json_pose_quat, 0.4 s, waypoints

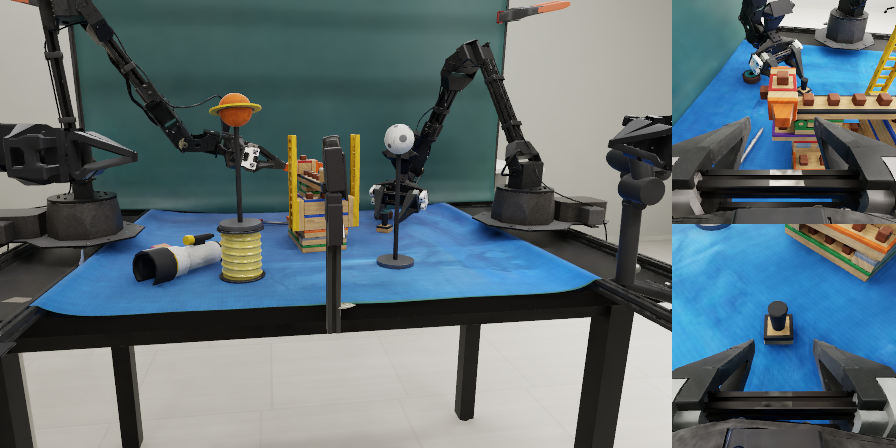R 141 -191 31, -69 53 -50, 60 80 2, 52. L 115 83 171, 18 -96 -24, -98 -19 1, 55. Camera -979 107 274, 96 -14 -22, -15 -99 0
{"right": {"position": [0.141, -0.191, 0.031], "rotation": [0.470, -0.267, -0.825, -0.167], "gripper": 0.052}, "left": {"position": [0.115, 0.083, 0.171], "rotation": [0.397, 0.607, -0.500, 0.474], "gripper": 0.055}}

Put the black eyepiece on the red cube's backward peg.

{"right": {"position": [0.113, -0.175, 0.015], "rotation": [0.474, -0.267, -0.824, -0.160], "gripper": 0.051}, "left": {"position": [0.120, 0.053, 0.160], "rotation": [0.394, 0.608, -0.502, 0.473], "gripper": 0.056}}
